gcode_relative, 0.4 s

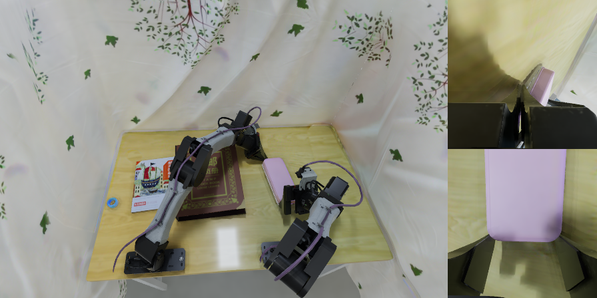R 170 -262 29, 63 31 -72, 19 -95 -25, 81. L 378 -202 14, -6 -76 -64, -4 -64 76, 0. Camera -169 -17 908, 56 -1 -83, -6 -100 -3

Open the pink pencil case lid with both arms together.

T1 G91 G1 X0.6 Y-1.9 Z7.7 A8.4 B1.2 C0.0 S80.4
T2 G91 G1 X0.4 Y-0.2 Z0.3
